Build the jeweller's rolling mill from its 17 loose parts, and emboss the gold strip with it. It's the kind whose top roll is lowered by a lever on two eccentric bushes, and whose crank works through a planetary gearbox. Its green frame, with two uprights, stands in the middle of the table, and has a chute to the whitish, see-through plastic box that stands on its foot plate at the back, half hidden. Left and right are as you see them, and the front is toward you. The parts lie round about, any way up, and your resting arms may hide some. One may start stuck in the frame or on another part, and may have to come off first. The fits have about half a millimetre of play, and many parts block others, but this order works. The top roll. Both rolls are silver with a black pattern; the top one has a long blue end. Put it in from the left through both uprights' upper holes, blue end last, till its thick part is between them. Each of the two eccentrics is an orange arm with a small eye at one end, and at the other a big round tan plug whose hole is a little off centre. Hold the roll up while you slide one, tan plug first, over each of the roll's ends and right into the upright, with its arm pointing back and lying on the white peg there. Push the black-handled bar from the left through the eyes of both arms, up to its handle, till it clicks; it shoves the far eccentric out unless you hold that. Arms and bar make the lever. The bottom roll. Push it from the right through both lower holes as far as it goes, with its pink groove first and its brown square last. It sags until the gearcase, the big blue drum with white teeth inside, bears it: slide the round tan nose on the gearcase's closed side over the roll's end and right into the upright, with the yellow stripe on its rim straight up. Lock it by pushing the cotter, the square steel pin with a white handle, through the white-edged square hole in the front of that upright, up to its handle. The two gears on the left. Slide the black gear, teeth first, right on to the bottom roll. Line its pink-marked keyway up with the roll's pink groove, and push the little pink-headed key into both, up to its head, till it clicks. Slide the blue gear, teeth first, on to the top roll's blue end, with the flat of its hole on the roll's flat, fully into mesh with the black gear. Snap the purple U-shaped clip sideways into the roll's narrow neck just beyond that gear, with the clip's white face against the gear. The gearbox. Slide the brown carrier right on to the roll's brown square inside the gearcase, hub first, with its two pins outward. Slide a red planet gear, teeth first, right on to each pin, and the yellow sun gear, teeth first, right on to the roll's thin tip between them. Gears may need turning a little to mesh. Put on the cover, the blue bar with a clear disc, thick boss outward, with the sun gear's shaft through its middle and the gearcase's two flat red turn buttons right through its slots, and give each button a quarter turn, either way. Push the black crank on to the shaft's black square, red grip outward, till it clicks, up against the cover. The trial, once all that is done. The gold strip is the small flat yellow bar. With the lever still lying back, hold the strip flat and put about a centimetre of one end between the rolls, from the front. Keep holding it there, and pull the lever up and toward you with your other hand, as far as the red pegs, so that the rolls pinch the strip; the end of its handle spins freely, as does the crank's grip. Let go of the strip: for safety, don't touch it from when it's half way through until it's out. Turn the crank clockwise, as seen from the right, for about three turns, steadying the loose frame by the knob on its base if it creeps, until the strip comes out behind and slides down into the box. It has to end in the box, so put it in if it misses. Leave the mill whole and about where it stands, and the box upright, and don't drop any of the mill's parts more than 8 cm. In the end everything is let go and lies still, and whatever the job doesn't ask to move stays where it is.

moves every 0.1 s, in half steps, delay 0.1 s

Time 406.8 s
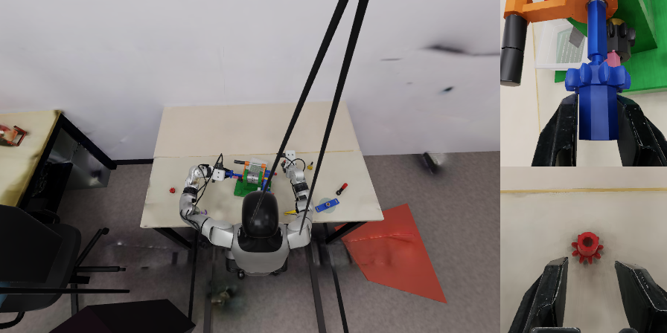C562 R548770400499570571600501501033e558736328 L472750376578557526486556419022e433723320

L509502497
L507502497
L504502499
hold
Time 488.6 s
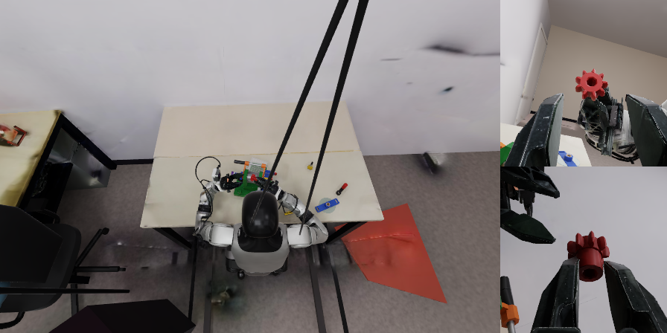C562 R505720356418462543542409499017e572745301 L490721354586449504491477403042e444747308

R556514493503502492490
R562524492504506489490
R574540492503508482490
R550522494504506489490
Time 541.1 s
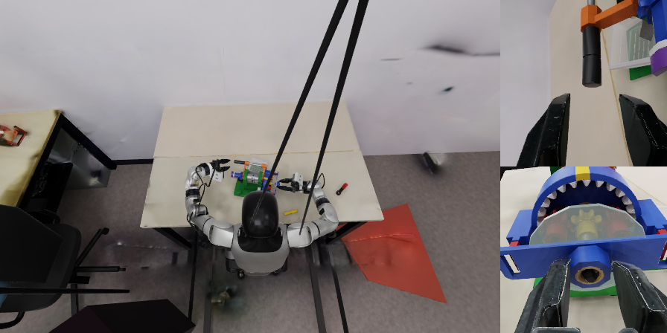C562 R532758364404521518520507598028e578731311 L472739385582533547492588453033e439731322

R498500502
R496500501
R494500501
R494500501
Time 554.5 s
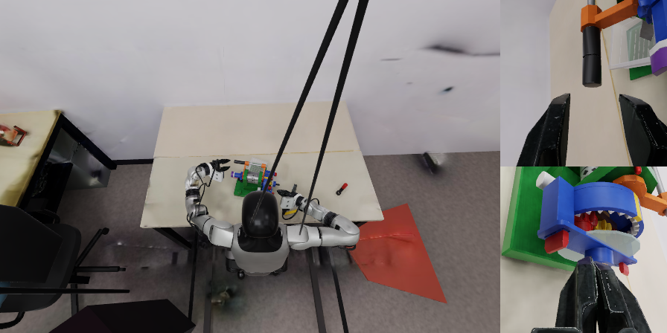C562 R531752353431541559517429569000e588711293 L472739385582533547492588453033e439731322

R496518475496502497500
R496518477494502497500
R496518477494500497500
R496520477494500497500
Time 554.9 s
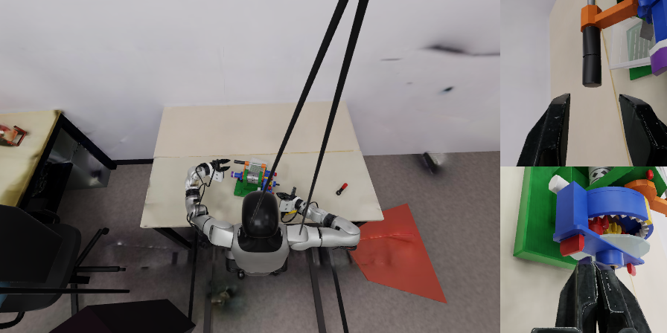C562 R531753351432542560516429568000e588711292 L472739385582533547492588453033e439731322

R498520477494500497500
R499516484
R500512488
R502512488
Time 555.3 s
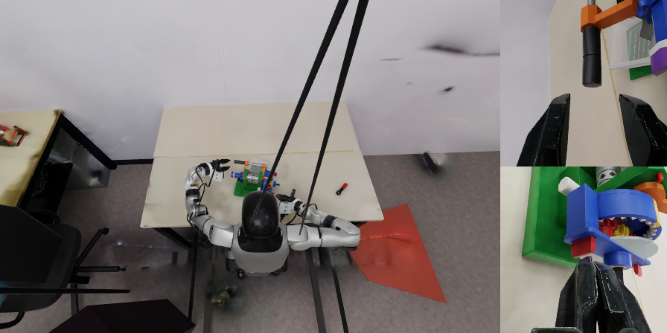C562 R530754349432543560516429568000e589711292 L472739385582533547492588453033e439731322

R500512490
R500510490
R500510490
R500510490
R500510490
R500510490
R500510490
R500510490
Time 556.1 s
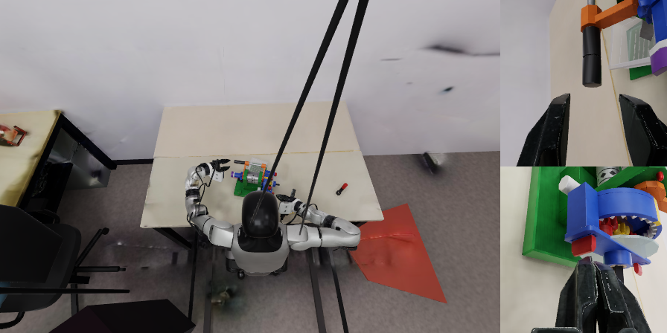C562 R531754349433543560516429569000e589710292 L472739385582533547492588453033e439731322

R499510492
R499510492
R499508492
R499508492
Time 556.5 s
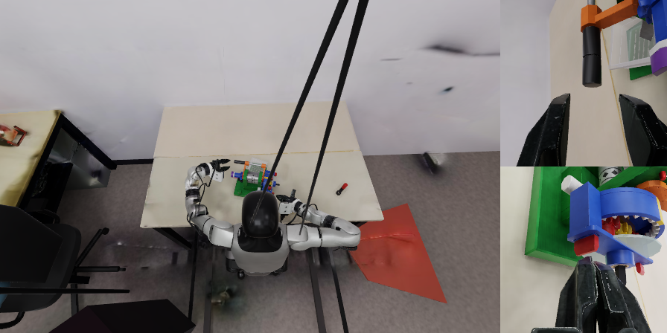C562 R530755348432544559515430569000e588711292 L472739385582533547492588453033e439731322

R499508494
R499508494
R499508494
R499506494
R499506494
R499506494
R501508494
R501508494
R501506494
R501506496
R501506496
R490506500
R479506503
R471508505
R471510503
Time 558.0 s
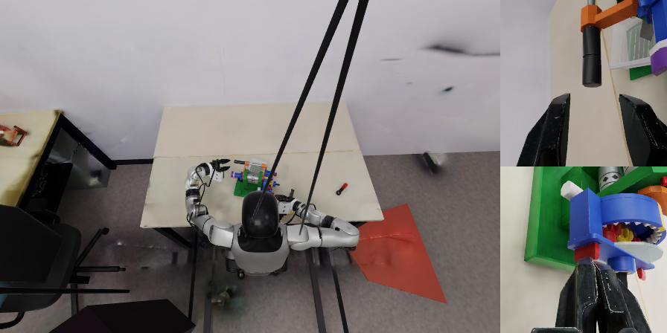C562 R527755349432543560516430569000e588714292 L472739385582533547492588453033e439731322

R483510505
R495510507
R503508509
R504508513
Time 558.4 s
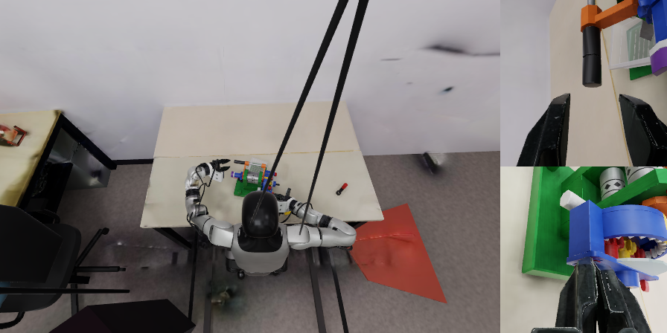C562 R525755351432544559515430570000e588719294 L472739385582533547492588453033e439731322

R504508511
R502510511
R503510509
R503512509
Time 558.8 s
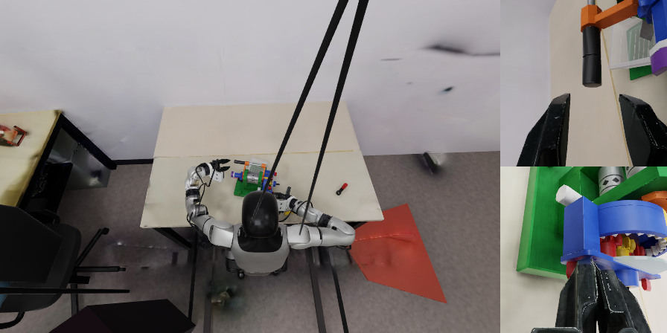C562 R525756353432544559515430570000e587720294 L472739385582533547492588453033e439731322

R503512507
R503512505
R502512502
R502512500
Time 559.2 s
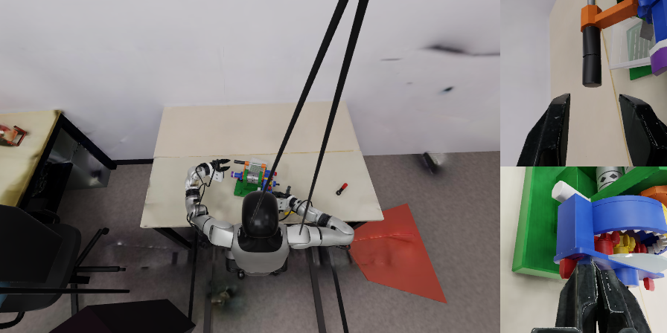C562 R525757354432543559516430570000e587721295 L472739385582533547492588453033e439731322

R507502497
R509492493
R520488489
R523486486
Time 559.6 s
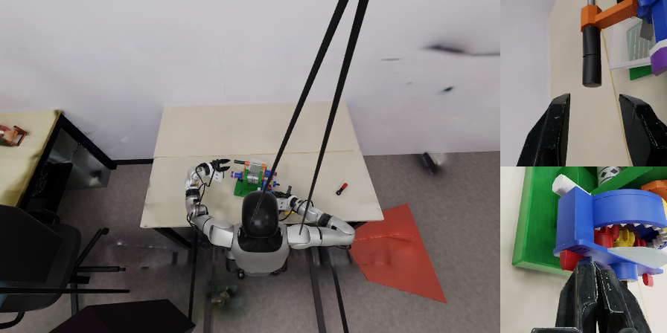C562 R528756353433545559514430570000e588718294 L472739385582533547492588453033e439731322

R522484488
R511488496
R503494494
R498500489
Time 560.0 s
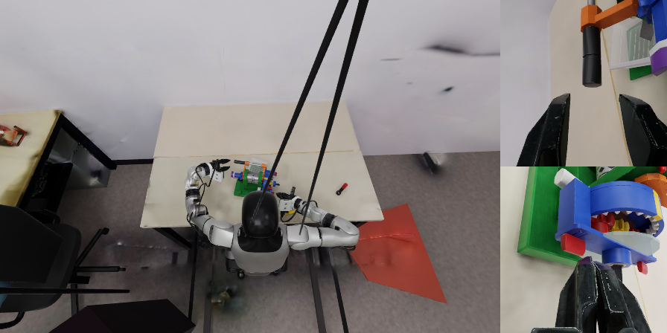C562 R531754352433545559515430570000e588713292 L472739385582533547492588453033e439731322

R499504484
R497504483
R497504481
R497504483
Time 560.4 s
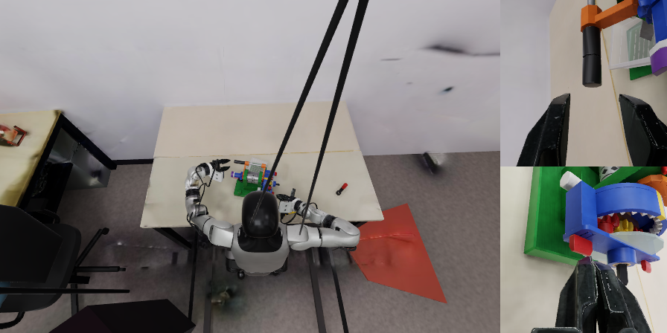C562 R531755349433544559516430570000e588712292 L472739385582533547492588453033e439731322

R498504487
R497502493
R499502496
R499502496
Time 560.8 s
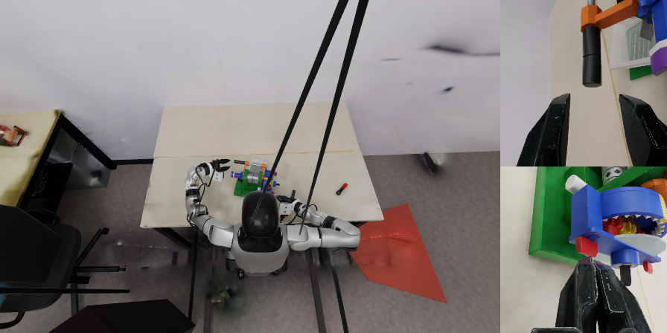C562 R530755348433544559516430570000e589711291 L472739385582533547492588453033e439731322

R501504496
R501504496
R501504496
R500504498
R500504498
